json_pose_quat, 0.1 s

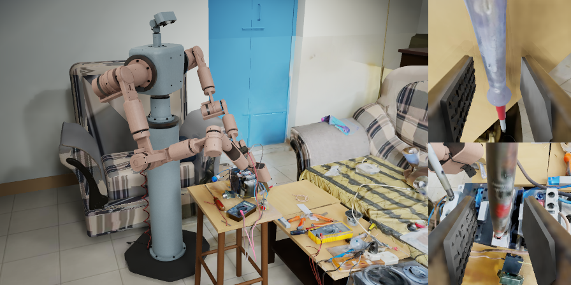R 492 -185 324, 16 71 -68, 76 -53 -38, 31. L 512 205 20, 31 33 -89, -90 40 -16, 31. Camera 903 -1678 991, -32 88 -34, 94 34 0
{"right": {"position": [0.492, -0.185, 0.324], "rotation": [0.324, -0.844, -0.359, -0.233], "gripper": 0.031}, "left": {"position": [0.512, 0.205, 0.020], "rotation": [0.229, -0.544, 0.806, 0.053], "gripper": 0.031}}

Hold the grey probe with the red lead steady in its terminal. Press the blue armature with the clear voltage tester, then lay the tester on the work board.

{"right": {"position": [0.492, -0.185, 0.323], "gripper": 0.000}, "left": {"position": [0.513, 0.205, 0.021], "rotation": [0.229, -0.544, 0.805, 0.053], "gripper": 0.000}}
